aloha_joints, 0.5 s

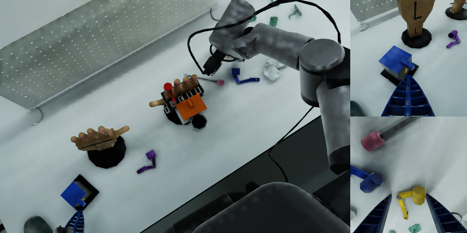R joints -62 -46 73 -51 110 -62 5, 460 -366 18, 6 -18 -98, 94 34 0, 66. L joints 31 69 -19 -110 -10 -14 45, 256 285 77, 64 -51 -57, -62 -79 0, 0. Camera 189 9 1055, 17 -10 -98, -53 -85 0
[0.550, 1.198, -0.334, -1.912, -0.181, -0.236, 0.786, 0.00, -1.083, -0.806, 1.281, -0.886, 1.919, -1.075, 0.092, 0.64]

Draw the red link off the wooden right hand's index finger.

[0.550, 1.198, -0.334, -1.912, -0.181, -0.236, 0.786, 0.00, -1.097, -0.865, 1.269, -0.977, 1.899, -1.114, 0.118, 0.65]
